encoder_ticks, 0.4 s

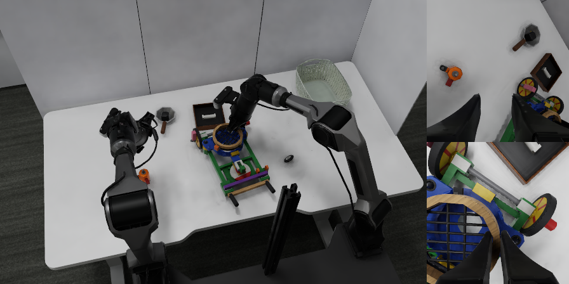R joints 35 124 -104 2 61 -12, 401 -24 110, 16 17 -97, 70 -71 -1, 8. L joints 5 78 -60 -15 50 -37, 334 268 210, 44 -18 -88, 61 -66 44, 31. Camera -433 230 1231, 57 -12 -81, -21 -98 0
2446,3458,863,2069,2744,1917,8,2102,2935,1366,1882,2614,1630,31

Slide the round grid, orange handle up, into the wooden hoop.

2448,3467,861,2063,2740,1921,0,2103,2934,1367,1882,2613,1632,32
